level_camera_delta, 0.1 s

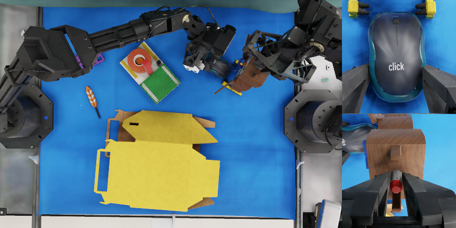R 234 543 129, -2 100 0, 85 2 -53, 11. L 138 707 186, 53 77 -35, -51 -4 -86, 48. Camera 722, 0 100 2, 100 0 0

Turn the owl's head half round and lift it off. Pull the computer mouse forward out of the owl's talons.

R505504501499500497489 L495489514501498498456
